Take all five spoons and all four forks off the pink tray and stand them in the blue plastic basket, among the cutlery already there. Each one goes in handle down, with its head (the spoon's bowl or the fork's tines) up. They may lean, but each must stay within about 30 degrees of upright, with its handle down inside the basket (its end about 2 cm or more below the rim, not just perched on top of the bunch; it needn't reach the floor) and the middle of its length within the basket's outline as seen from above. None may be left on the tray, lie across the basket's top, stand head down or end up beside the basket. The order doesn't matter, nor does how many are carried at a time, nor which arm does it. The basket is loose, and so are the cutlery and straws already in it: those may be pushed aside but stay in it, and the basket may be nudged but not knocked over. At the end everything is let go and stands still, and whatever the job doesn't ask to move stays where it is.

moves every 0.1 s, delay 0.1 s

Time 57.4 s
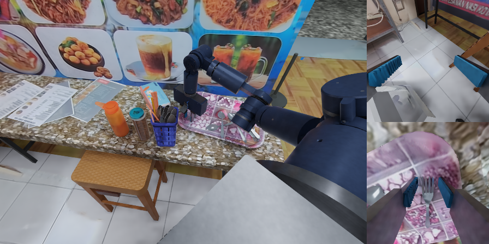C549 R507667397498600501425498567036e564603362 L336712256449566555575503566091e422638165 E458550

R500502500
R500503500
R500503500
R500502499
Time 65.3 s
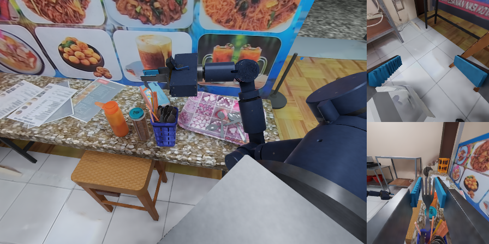C549 R469581367401509507507498600023e562631328 L336712256449566555575503566091e422638165 E458550

R500509499
R500509500
R500509500
R500509500
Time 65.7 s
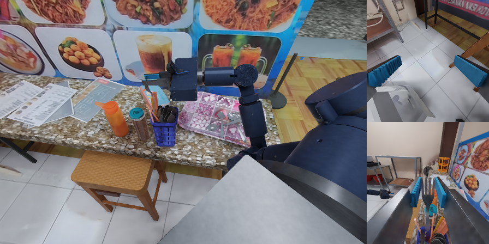C549 R469585367401509507507498600023e563633325 L336712256449566555575503566091e422638165 E458550

R500509500
R500509500
R500509500
R501509500
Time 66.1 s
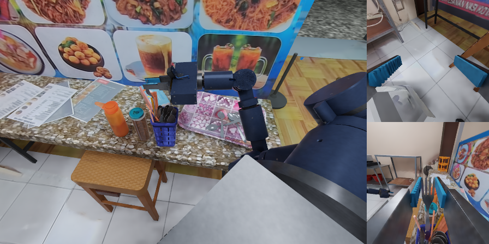C549 R469588367401509507507498600023e564634322 L336712256449566555575503566091e422638165 E458550

R501509500
R500509500
R500509500
R500509500
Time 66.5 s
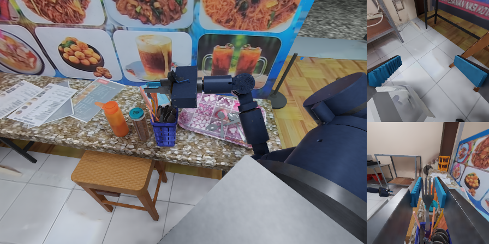C549 R469592367401509507507498600023e566635319 L336712256449566555575503566091e422638165 E458550

R500509500
R500509499
R501509499
R501509500
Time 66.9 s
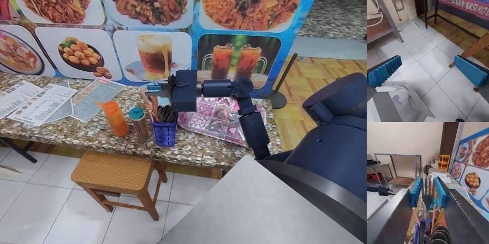C549 R469596367401509507507498600023e566636316 L336712256449566555575503566091e422638165 E458550

R500509501
R500509500499500500490
R500509500
R500509501
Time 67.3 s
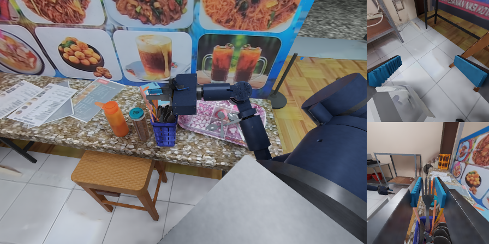C549 R469600367401509507507498600023e567636314 L336712256449566555575503566091e422638165 E458550

R501509501499500500490
R501509500
R500509500
R500509501499500499490
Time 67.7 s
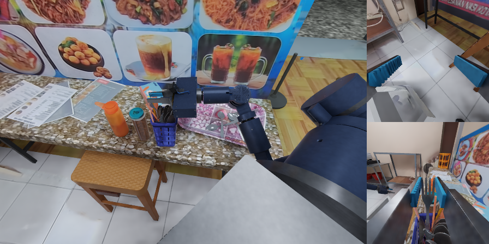C549 R469604367401510507507499600023e568637311 L336712256449566555575503566091e422638165 E458550

R500509501
R501509501
R501509500
R500509500
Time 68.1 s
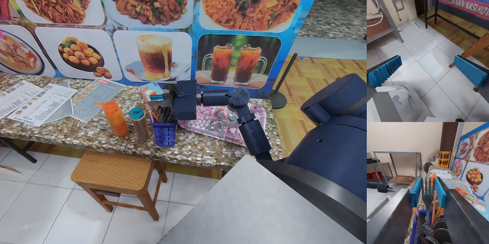C549 R470608368401510507507500600023e569637310 L336712256449566555575503566091e422638165 E458550

R500509500499500500490
R501509500
R501509500
R500509500
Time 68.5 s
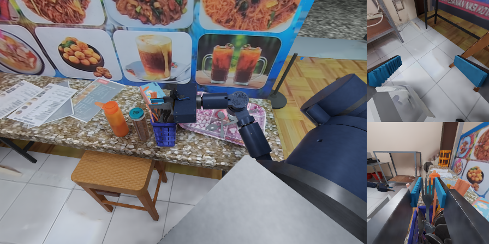C549 R470612368401511506507500600023e569638308 L336712256449566555575503566091e422638165 E458550

R500508500
R500504500
R500504500
R501506500
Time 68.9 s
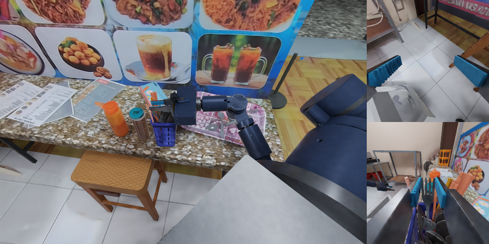C549 R470614368401511506507500600023e569638306 L336712256449566555575503566091e422638165 E458550

R501506500
R500506500
R500505500
R500504500
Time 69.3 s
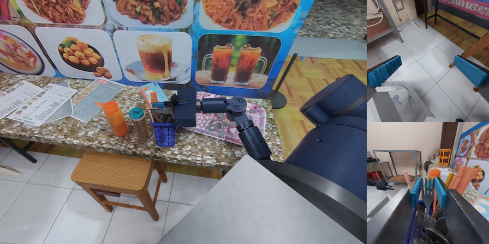C549 R470617368401511506506500600023e570638305 L336712256449566555575503566091e422638165 E458550

R500504500
R500504500
R500503500
R500503500
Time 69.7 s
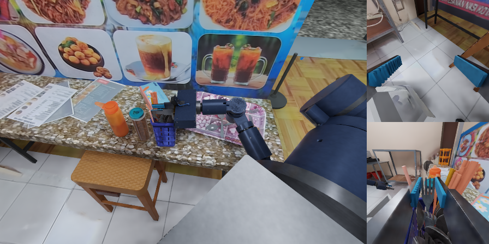C549 R470619368401511506506500600023e570638304 L336712256449566555575503566091e422638165 E458550

R500503500
R500502500
R501502500
hold
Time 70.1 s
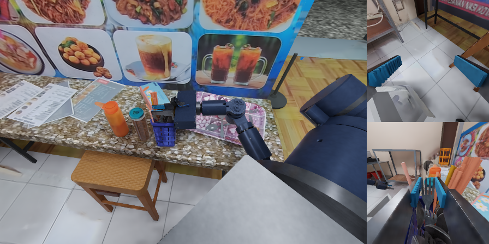C549 R470620368401511506506500600023e570638304 L336712256449566555575503566091e422638165 E458550

R500502500499500500490
R500502500
R500502500
R500502500
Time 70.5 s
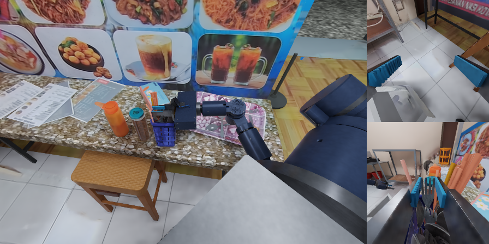C549 R470621368401511506506501600023e570638304 L336712256449566555575503566091e422638165 E458550

R500502500
R500502500
R500502500
R500502500
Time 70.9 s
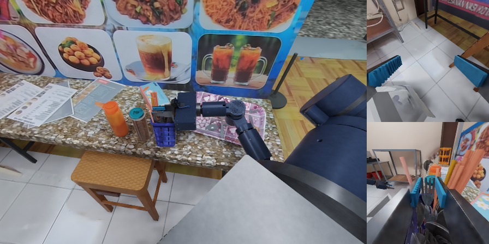C549 R470622368401511506506501600023e570638303 L336712256449566555575503566091e422638165 E458550

hold
hold
hold
hold
R500500500500500500524
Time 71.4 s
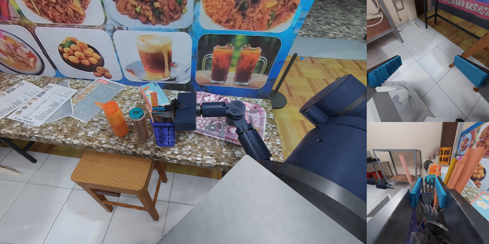C549 R470622368401511506506501600023e570638303 L336712256449566555575503566091e422638165 E458550

R500500500500500500524
R500500500500500500516
hold
hold
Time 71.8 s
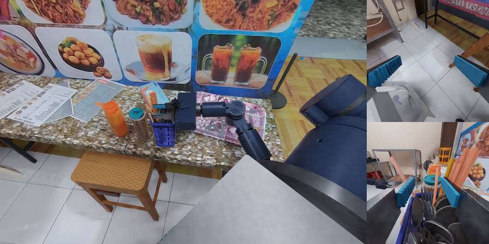C549 R470622368401511507507501600046e570638303 L336712256449566555575503566091e422638165 E458550

hold
R503496500
R507492500
R511486500500500498500
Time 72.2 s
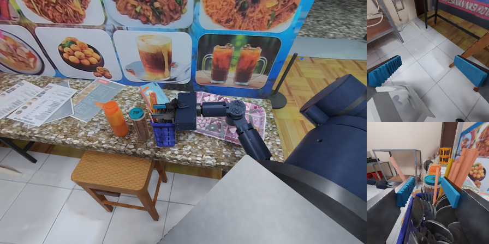C549 R471621368401511506507502600046e571638304 L336712256449566555575503566091e422638165 E458550

R513483501
R521478505500500492500
R528474509499500486500
R530475513501500483500
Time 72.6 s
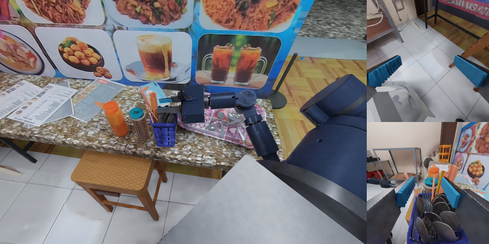C549 R478613369402519506507504600046e575637312 L336712256449566555575503566091e422638165 E458550

R528478513501500483500
R528479513501500483500
R528478513501499483500
R525480512501500485500
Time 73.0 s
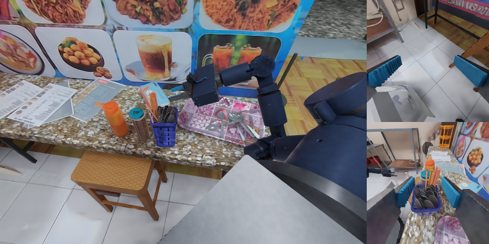C549 R490604373410543505507503600046e581628337 L336712256449566555575503566091e422638165 E458550

R521482511501500487500
R515487507500500491500
R510491505500500494500
R504496502500500497500
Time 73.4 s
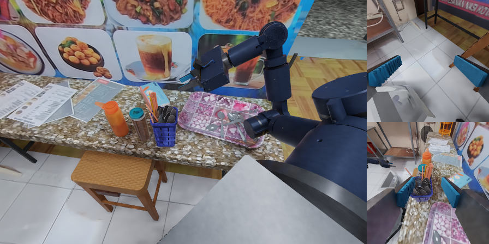C549 R498598377418557505507501600046e583616354 L336712256449566555575503566091e422638165 E458550

R501498501
hold
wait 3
R500503502499501499500e501499501
R501511506494504496500e503497502
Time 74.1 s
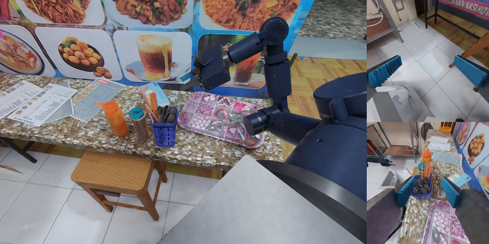C549 R498597377419559505507501600046e583613356 L336712256449566555575503566091e422638165 E458550

R502522511488508492500e506494504
R505533516484513489500e509492505
R510543521481518485500e512490506
R516552524480522482500e514488507
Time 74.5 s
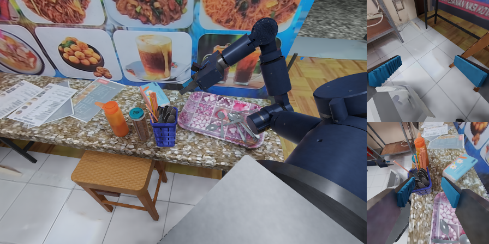C549 R500609382429570504524519595046e585611357 L336712256449566555575503566091e422638165 E458550

R524557527480526481500e515487506
R534561528480530479500e515486506
R543562528481532478500e515485506
R551560528484533478500e514485506
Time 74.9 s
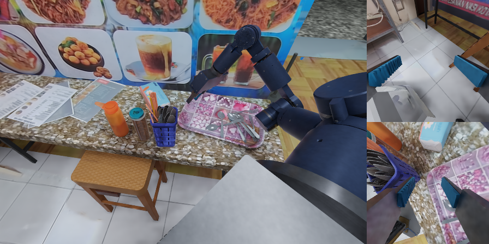C549 R511634394454589503566532567046e591606360 L336712256449566555575503566091e422638165 E458550

R558555526488534478500e514486505
R561548522491532479500e513487504
R559539518494528481500e511488503
R552529514496524485500e508491502
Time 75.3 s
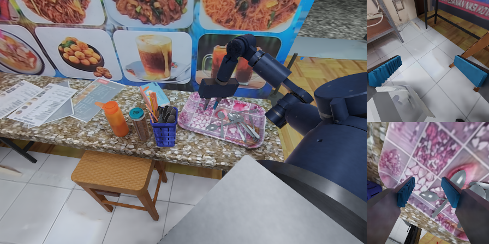C549 R535656404485599502597514522046e597600362 L336712256449566555575503566091e422638165 E458550

R540520510498518489500e506493501
R524512506499510493500e503495501
R509504503500504497500e501498501
hold
